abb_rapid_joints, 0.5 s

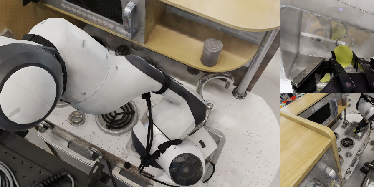R joints 3 74 -29 -93 112 140 -127, 583 -235 -31, 43 18 -89, -36 93 1, 36. Camera 228 -311 906, 42 25 -87, 51 -86 0
MoveAbsJ [3.0,74.4,-29.2,-93.4,111.9,139.6,-126.9], vmax, fine, tool0;
g_MoveTo 35.8;

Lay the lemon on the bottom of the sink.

MoveAbsJ [2.1,78.1,-28.9,-89.0,113.1,140.7,-126.6], vmax, fine, tool0;
g_MoveTo 0.2;
